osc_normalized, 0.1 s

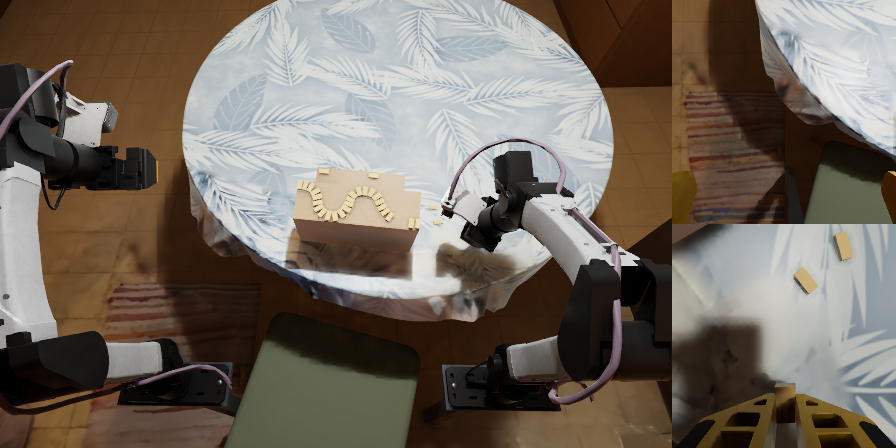R 297 -279 73, 28 18 -94, 84 -52 15, 8. L 279 353 305, 48 -2 -88, 1 -100 3, 93. Camera -112 -23 841, 48 3 -87, 2 -100 -2

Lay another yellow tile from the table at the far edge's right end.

[0.047, 0.056, 0.107, -0.009, -0.034, 0.038, 0.90, 0.000, 0.000, 0.000, 0.000, 0.000, 0.000, -1.00]
